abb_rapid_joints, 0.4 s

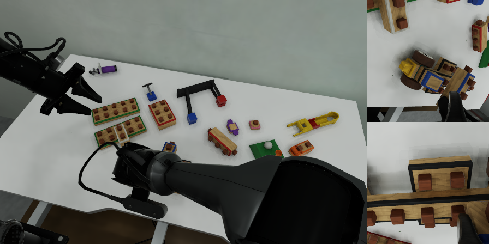R joints 69 127 -84 -25 48 -91, 224 79 108, 32 -4 -95, 10 100 -1, 31. L joints 22 95 -56 -45 64 11, 312 263 226, 19 -62 -76, 46 -63 62, 38. Camera 21 -22 643, 56 12 -82, 21 -98 0
T_ROB_R: MoveAbsJ [69.0,127.2,-83.7,-25.5,48.4,-91.1], vmax, fine, tool0;
T_ROB_R: g_MoveTo 31.2;
T_ROB_L: MoveAbsJ [21.9,95.2,-55.9,-45.3,64.5,11.3], vmax, fine, tool0;
T_ROB_L: g_MoveTo 37.7;

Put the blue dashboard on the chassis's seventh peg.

T_ROB_R: MoveAbsJ [69.8,129.8,-84.9,-27.7,46.2,-90.6], vmax, fine, tool0;
T_ROB_R: g_MoveTo 0.0;
T_ROB_L: g_MoveTo 36.9;
